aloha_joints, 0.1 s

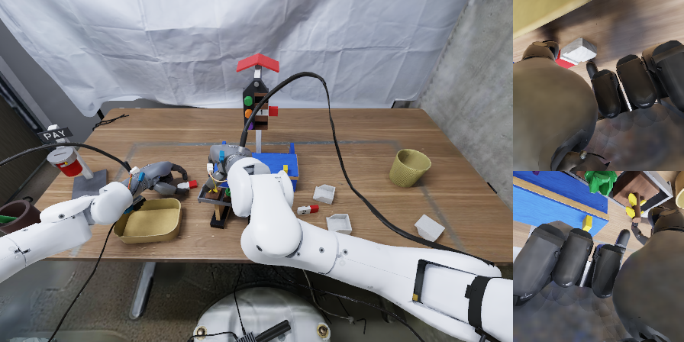R joints -30 -18 -72 -121 -67 -67 41, 439 151 150, 5 25 -97, -99 11 -2, 29, tips -69 -146 219, -69 -185 220, -31 -144 124, -10 -148 122, 4 -150 110. L joints 51 59 36 -93 13 3 7, 540 275 11, 19 -43 -88, 94 34 4, 42, tips -54 136 227, -53 189 229, -23 143 133, -4 147 129, 10 155 118. Camera 42 15 612, 69 3 -73, 3 -100 -1
[0.883, 1.035, 0.620, -1.622, 0.235, 0.061, 0.122, 0.45, -0.054, 0.136, 0.227, -0.053, 0.189, 0.229, -0.023, 0.143, 0.133, -0.004, 0.147, 0.129, 0.010, 0.155, 0.118, -0.519, -0.319, -1.263, -2.118, -1.174, -1.162, 0.722, 0.31, -0.069, -0.146, 0.219, -0.069, -0.185, 0.220, -0.031, -0.144, 0.124, -0.010, -0.148, 0.122, 0.004, -0.150, 0.110]

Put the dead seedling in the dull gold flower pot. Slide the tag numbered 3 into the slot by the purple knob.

[0.880, 1.030, 0.624, -1.613, 0.239, 0.056, 0.125, 0.00, -0.048, 0.146, 0.224, -0.048, 0.176, 0.225, -0.023, 0.143, 0.133, -0.004, 0.147, 0.129, 0.010, 0.155, 0.118, -0.587, -0.299, -1.218, -2.089, -1.197, -1.113, 0.715, 0.00, -0.063, -0.156, 0.216, -0.063, -0.171, 0.216, -0.031, -0.144, 0.124, -0.010, -0.148, 0.122, 0.004, -0.150, 0.110]
